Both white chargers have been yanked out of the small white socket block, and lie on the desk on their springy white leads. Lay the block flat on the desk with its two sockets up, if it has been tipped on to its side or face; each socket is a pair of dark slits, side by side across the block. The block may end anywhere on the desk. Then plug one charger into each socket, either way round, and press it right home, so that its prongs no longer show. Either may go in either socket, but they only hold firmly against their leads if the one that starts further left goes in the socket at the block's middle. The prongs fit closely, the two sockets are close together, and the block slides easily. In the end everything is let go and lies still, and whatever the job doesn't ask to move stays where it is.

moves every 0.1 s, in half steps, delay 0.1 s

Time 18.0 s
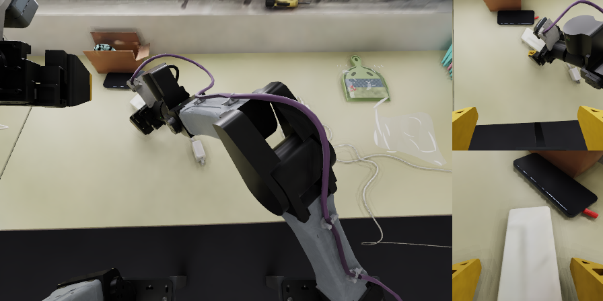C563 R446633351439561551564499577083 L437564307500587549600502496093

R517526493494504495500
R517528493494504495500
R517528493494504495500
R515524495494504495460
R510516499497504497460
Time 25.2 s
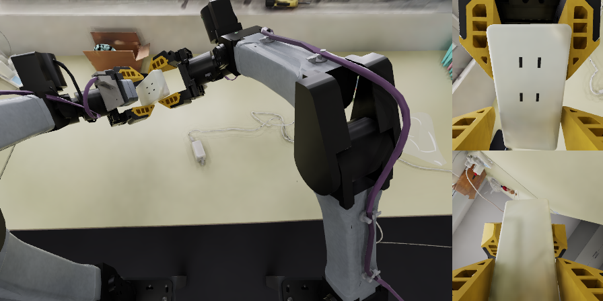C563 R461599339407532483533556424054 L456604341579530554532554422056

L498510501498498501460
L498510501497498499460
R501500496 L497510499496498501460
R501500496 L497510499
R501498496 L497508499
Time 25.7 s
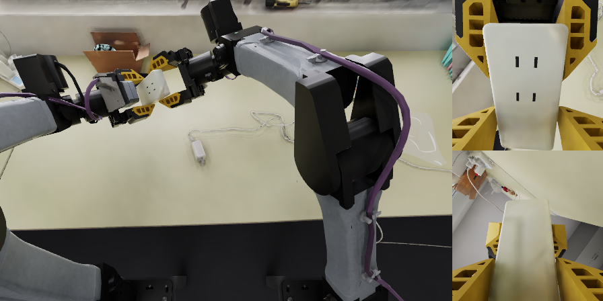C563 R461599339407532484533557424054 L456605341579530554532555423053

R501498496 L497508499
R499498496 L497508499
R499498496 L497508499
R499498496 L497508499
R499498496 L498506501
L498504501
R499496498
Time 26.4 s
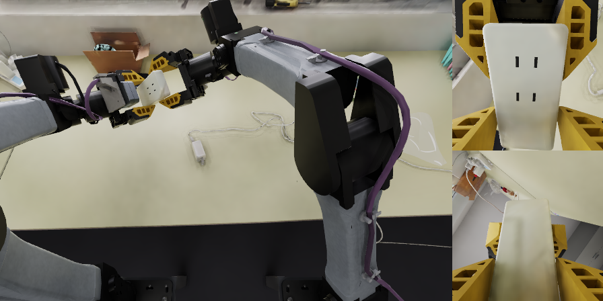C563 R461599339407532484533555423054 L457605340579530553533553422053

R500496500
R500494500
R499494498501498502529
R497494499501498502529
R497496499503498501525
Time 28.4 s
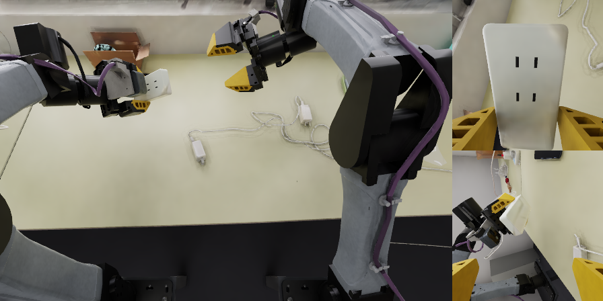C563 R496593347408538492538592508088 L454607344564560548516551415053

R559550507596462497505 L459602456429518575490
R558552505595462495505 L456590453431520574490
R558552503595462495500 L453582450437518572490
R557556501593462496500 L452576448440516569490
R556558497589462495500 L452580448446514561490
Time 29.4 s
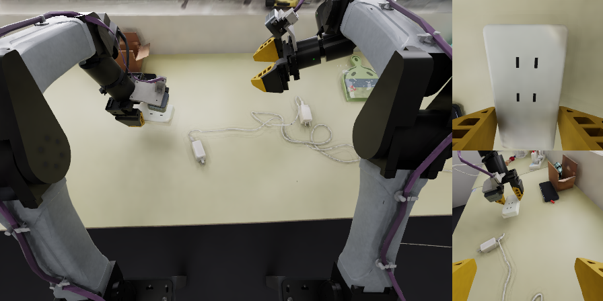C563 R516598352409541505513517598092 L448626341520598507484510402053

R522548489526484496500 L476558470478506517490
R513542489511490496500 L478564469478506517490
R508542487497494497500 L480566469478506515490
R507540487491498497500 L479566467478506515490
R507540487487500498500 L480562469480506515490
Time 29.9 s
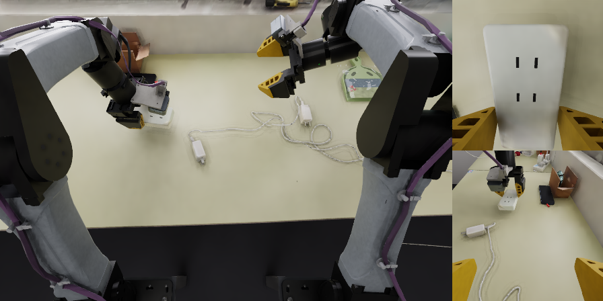C563 R518599353409541507505494600092 L447629341518598506484509402053

R507540487485500499500 L480558469480506515490
R507536489487500498500 L482552468480506515490
R506526492489500497500 L482548468480506515490
R505512490491500499500 L481546466480506515523
R502500493 L481546466478506515523
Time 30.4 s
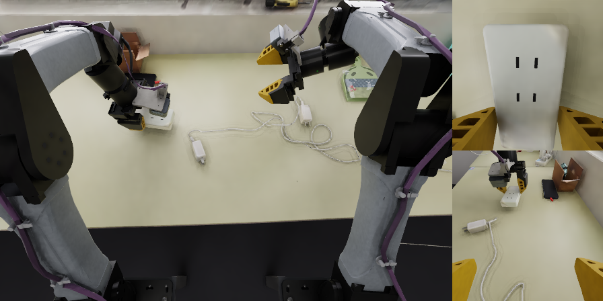C563 R519604352409542505504499600092 L447631342518598507484510402053

R501498496 L480546464478506515521
L483542466479504513500
L486528469483502512500
L488512476488502508500
L498470482491492505500
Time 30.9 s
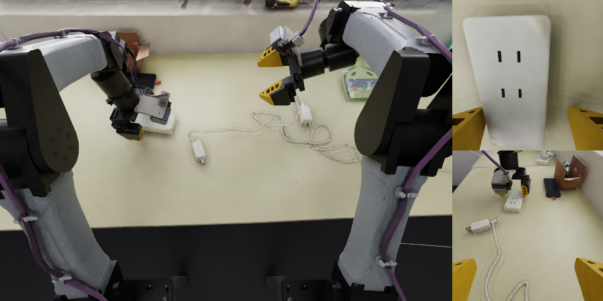C563 R519605351409542504504501600092 L445637339513599500481503402074

L507438483490482501500
L531412478484450501495
L551392482482420502495
L566400475478396505492
L569412468475382506494
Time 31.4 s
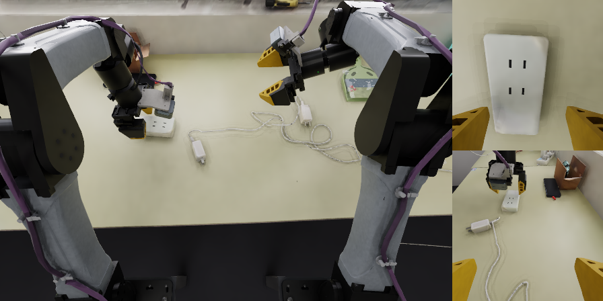C563 R519605351409542503504501600092 L449630335511599490501490400069

R499496503 L568424464476374510492
R499496503 L568430468477370514495
R499496503 L571436471478370517492
R499496503 L572438477481368519495
L574446476481368521492
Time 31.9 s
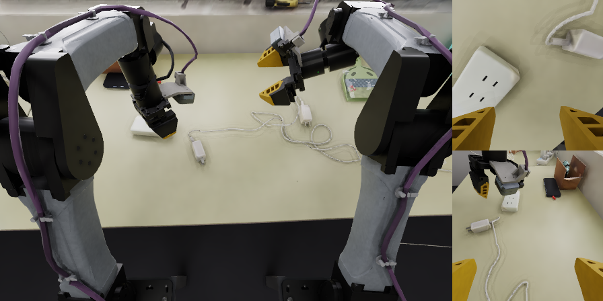C563 R519605351409542504504501600092 L462625327508597477564477427057

L576454476480368523495
L574462476481372525493
L573470479481376527495
L564484482483388524494
L558494486484400524500
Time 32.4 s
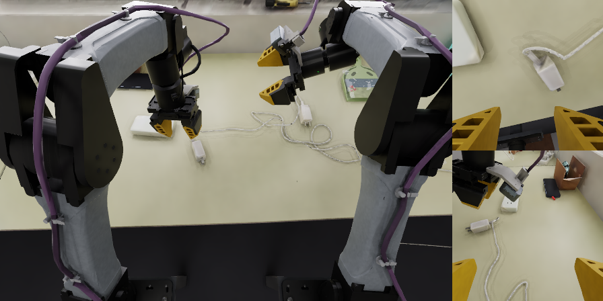C563 R519604351409542504504501600092 L474622321507595470599489487047

L546510492487420519500
L536526495490436514500
L523520501494456506500
L516514505498470501500
L514506510501480497500
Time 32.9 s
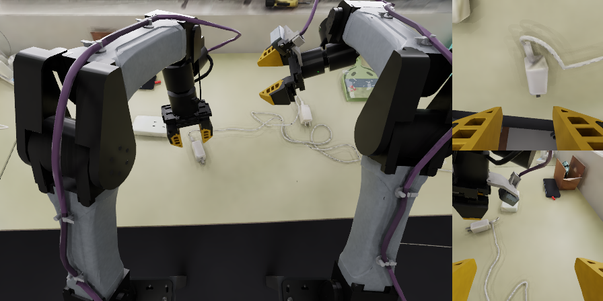C563 R519604351409542504504501600092 L480624318506594465597503524044

L514502510503486495500
L514502510503488495500
L514502510502490493500
L511502509503492495500
L509502508503494495500
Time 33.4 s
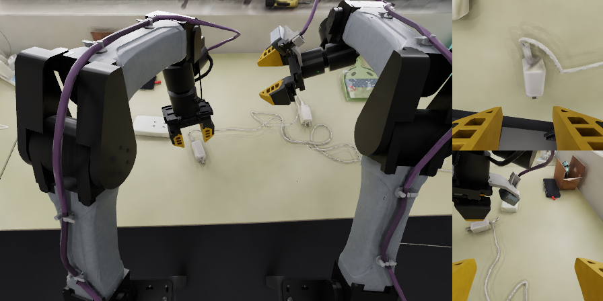C563 R519604351409542504504501600092 L481625318508594466595503530044

L504500505
hold
hold
hold
hold
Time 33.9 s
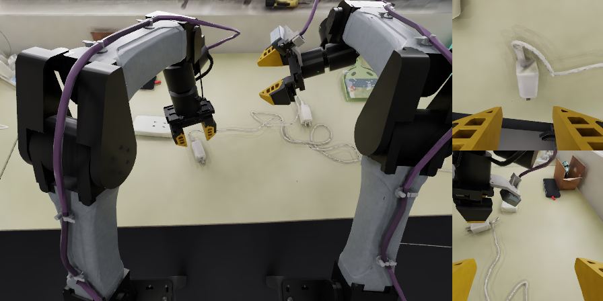C563 R519604351409542504504501600092 L482625319510594467595501532044

L497520499506500511500
L498542501512500519500
L495554504515500520500
L496554514518500517500
L495538523519500513500
L491528524516500510500
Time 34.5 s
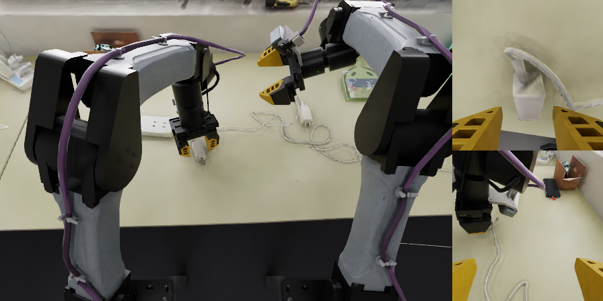C563 R519604351409542504504501600092 L483634316505594468594506533044

L491516519513502508500
L492508515509502508500
L491504511506502506500
L492502509504502507500
L492500507504502507500
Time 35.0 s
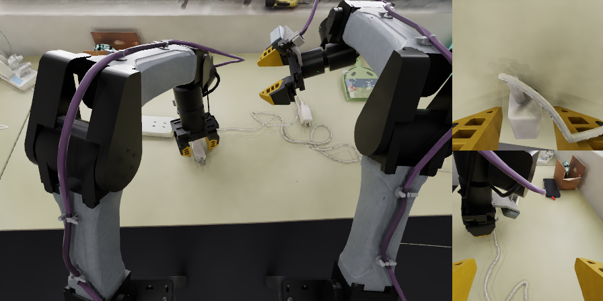C563 R519604351409542504504501600092 L482637318505596472594505534044

L492500507504502507500
L492500507504502505460
L495500506504502505460
L497500503501502504478
L497500503501502502478
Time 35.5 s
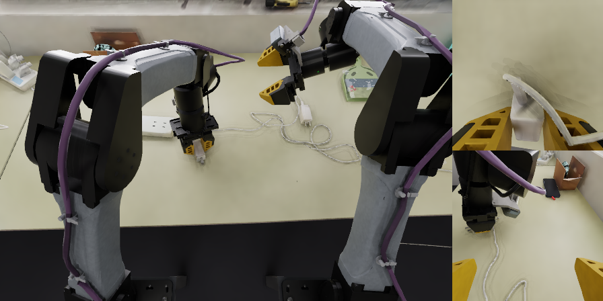C563 R519604351409542504504500600092 L482637319502596473594507533023

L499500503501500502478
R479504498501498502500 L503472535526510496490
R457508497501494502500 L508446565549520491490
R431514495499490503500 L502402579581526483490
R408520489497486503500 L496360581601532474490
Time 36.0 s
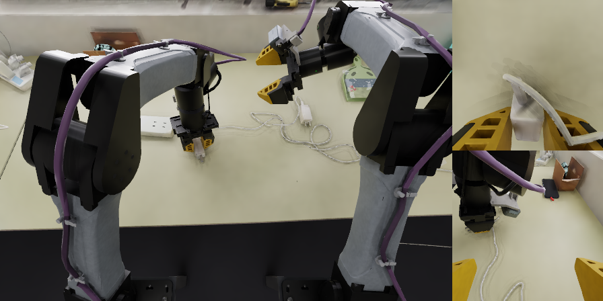C563 R517605352409542504503498600092 L481636322501598481595504530023

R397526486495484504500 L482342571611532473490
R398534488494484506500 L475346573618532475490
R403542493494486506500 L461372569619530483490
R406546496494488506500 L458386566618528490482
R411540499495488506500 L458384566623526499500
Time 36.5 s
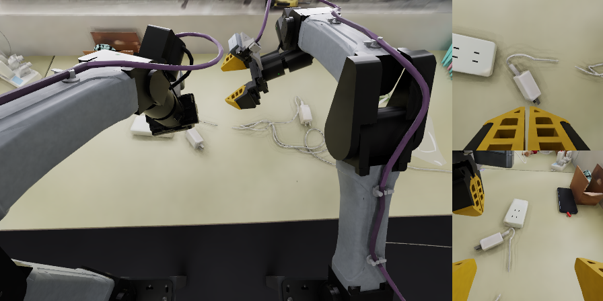C563 R497609350409541492491499600092 L475615326514592538598481510000

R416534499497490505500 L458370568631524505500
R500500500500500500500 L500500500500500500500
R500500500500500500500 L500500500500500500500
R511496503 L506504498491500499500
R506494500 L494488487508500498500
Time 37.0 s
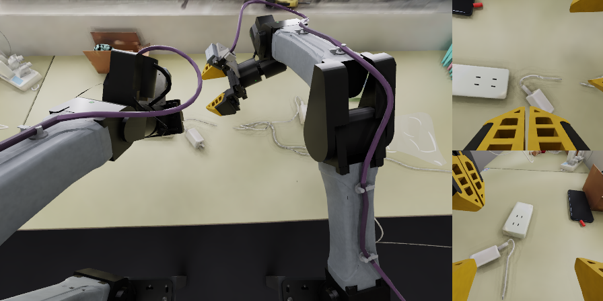C563 R487613349409540487486500599092 L469614328515580558598482499000

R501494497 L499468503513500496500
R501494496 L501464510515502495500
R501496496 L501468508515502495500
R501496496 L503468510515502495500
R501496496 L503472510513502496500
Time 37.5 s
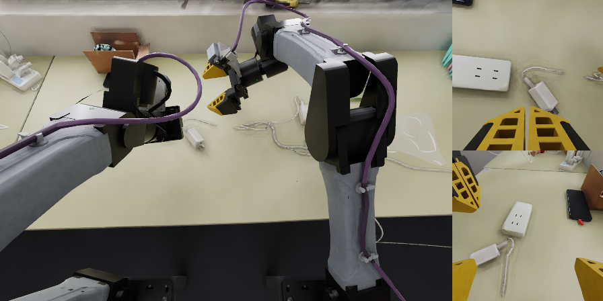C563 R487613349409540487486500599092 L469615326515581557598482500000

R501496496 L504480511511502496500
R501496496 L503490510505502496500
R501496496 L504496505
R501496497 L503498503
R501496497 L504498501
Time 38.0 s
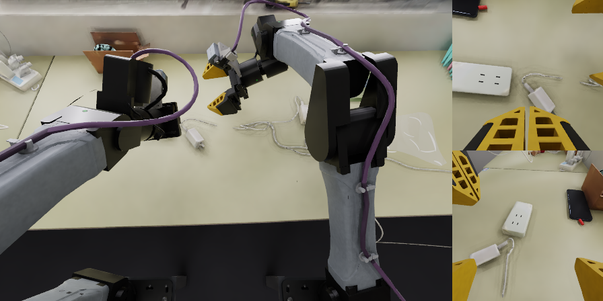C563 R487613349409540487486500599092 L468612327515578561598481500000

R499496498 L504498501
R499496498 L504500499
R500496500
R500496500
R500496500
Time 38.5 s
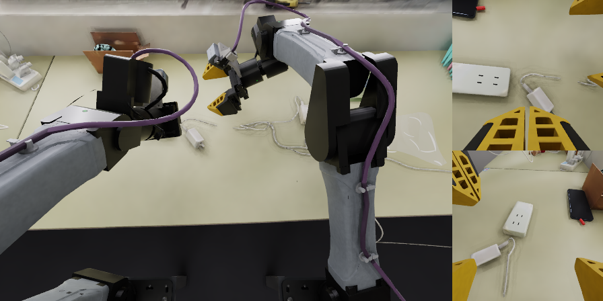C563 R487613348409540487486500599092 L469612327516577561598481499000

hold
hold
R538484507500506500500 L507502502486494496523
R574472514501510497500 L511506503472490492523
R610460522501516497500 L522512504447480485521
R631448528503520497500 L530524501429474481506
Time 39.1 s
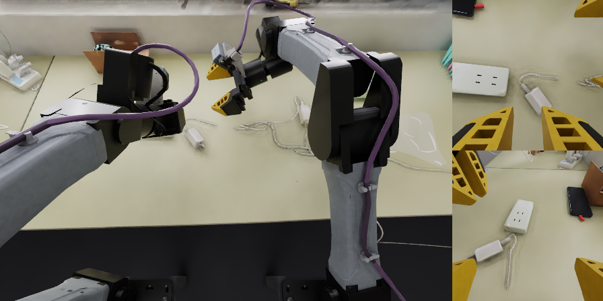C563 R492613349409540488488502599092 L470611329517580558598479501024

R622446522503516497500 L532538488412466482509
R603448514503512497500 L532548469403460485506
R579460504501508497500 L528552457400458488508
R565482498495506497500 L526554450401456493505
R540500494491502497500 L522552445409458497506
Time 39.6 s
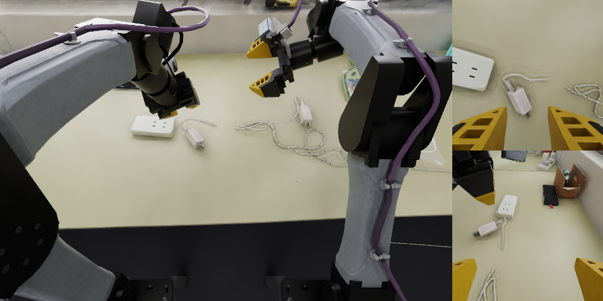C563 R514602355409541502500497600092 L476614336519595524592474529036

R522510495491500497500 L520550443416462501500
R508528493489500497500 L515550441430470503500
R505542494486500496500 L514550445442476504500
R505542496487500498500 L508538447455484504500
R504540499489500497500 L507522456468490504500
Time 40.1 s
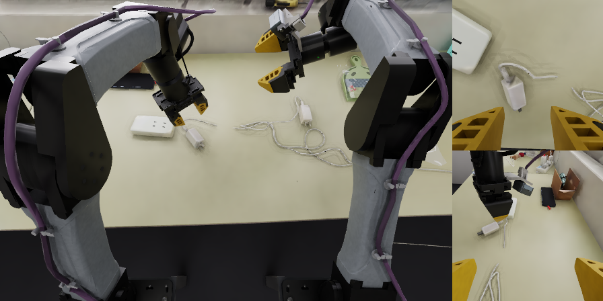C563 R518598355409540503501495600092 L478623334520598495584485552040

R504538499489500497500 L505512463476494503500
R504532499491500497500 L504508467478496505500
R504520499493500498500 L505508469478496505500
R504506499 L505510469480496504500
L504510472482498504500
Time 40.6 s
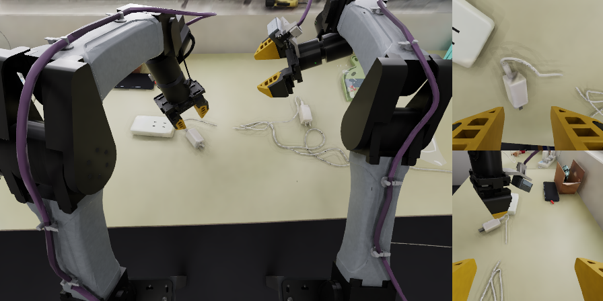C563 R518603355409541500501500600092 L479623333520597491583488555040

L500510473484498503500
R503496503 L496508482489498504500
R503498503 L497502490494498502500
R501496504
R501496504
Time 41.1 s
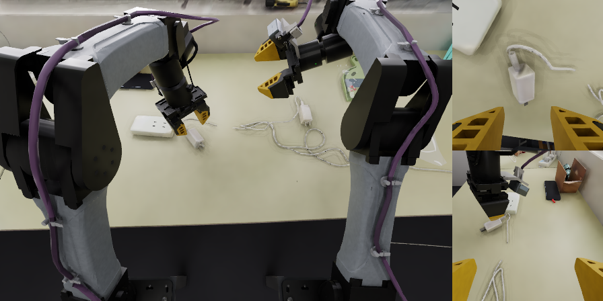C563 R518603354409541500501502600092 L479625329519597483582494557040

R499496503
hold
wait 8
L500520500499500498500
L497542499497498497500
L497562499
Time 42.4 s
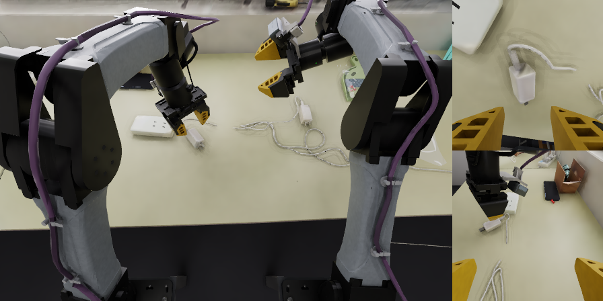C563 R518603355409541500501501600092 L479625329519597484582493557040

L498578492
L498574492
L498562494
L499544498
L499532496
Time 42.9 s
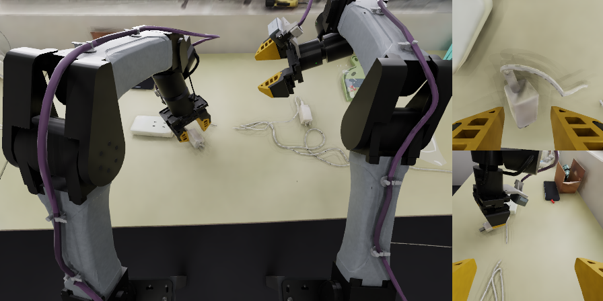C563 R518603355409541500501501600092 L480633329520597483582493557040

L498528492
L496528489494500500500
L496528489494500500500
L496528487494500500500
L496524489494500500500
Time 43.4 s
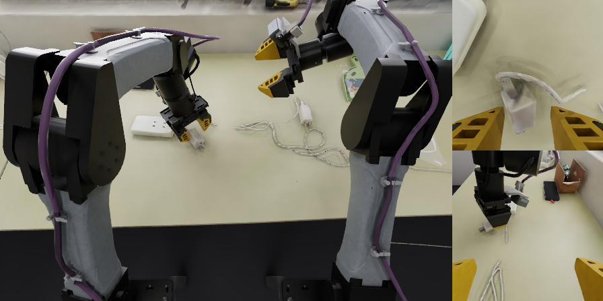C563 R518603355409542500501501600092 L480634329520597484582492557041

L496514495
L498504501500500500460
L498498501500500500460
L498498501500500500471
L497498499500500500471
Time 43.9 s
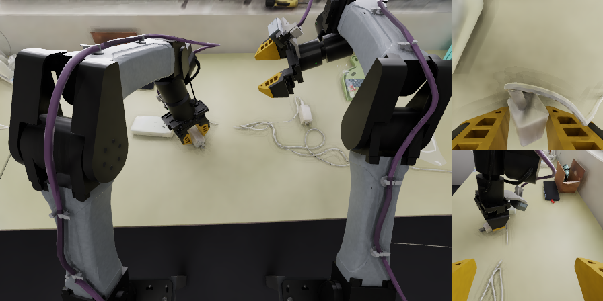C563 R518603355409542500501501600092 L480637328520596482582494557030

L497498499500500500471
R483502493 L509464522525518488490
R465506488502498499500 L520430544548536474490
R446504481 L508390552576546463490
R425484482512496498500 L493350557597548457490
R415472483518496498500 L472340551608548457490
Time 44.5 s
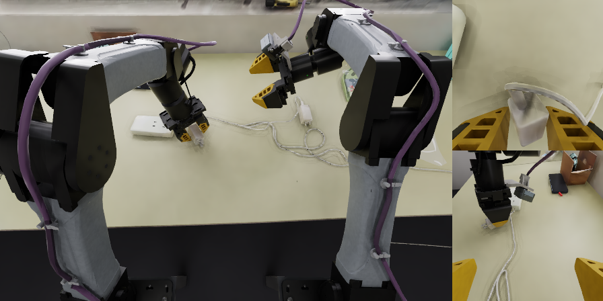C563 R514611351409542497500508600092 L480633330529596493587477544030

R415472489521498500500 L462350552616548461490
R418484494518498503500 L459380544617550471490
R420492498516500503500 L460398538617550480490
R422494499516500503500 L457404537622548489490
R424492497516500505500 L456396539627546498490
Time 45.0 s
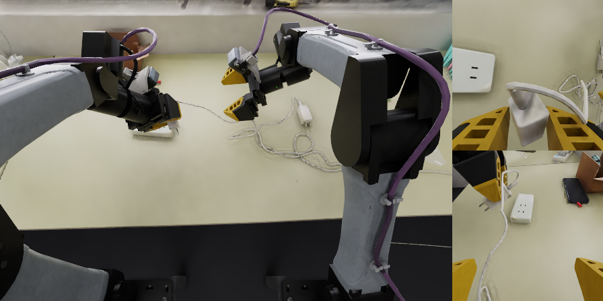C563 R496614344409542493496507600092 L467616331550580534584446504030

R429484501519500507500 L456394539633544508490
R433482507519502507500 L456390539636544518490
R440482510519502507500 L456392535635540529490
R445484511517502507500 L455390531635538537490
R452484513516502505500 L453398530626528542490
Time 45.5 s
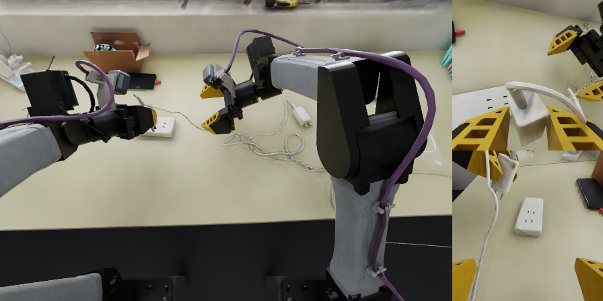C563 R483620339409540490493508599092 L455612331557552564582460459030

R456488514516502505500 L447404531617518545490
R463490516516504503500 L467440536591512536490
R469498514514504504500 L485480540568508529490
R475498514513504502500 L511522536541510516490
R478500515511502503500 L525538532526510511490
